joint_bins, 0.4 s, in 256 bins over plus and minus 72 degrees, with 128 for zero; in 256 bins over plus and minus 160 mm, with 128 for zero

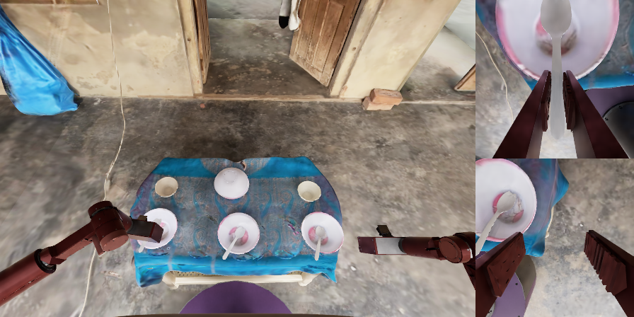R joints 85 -60 -81 -116 30 87 6, 332 -441 154, 32 -1 -95, -1 -100 0, 56. L joints 68 63 -39 -108 -25 91 -45, 365 312 113, 12 -1 -99, -15 -99 -1, 10. Base. Camera 105 -1 904, 61 -1 -79, 0 -100 1

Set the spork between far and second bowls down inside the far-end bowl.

128 128 128 128 128 128 128 153 129 128 128 131 129 124 128 0 128 128 128
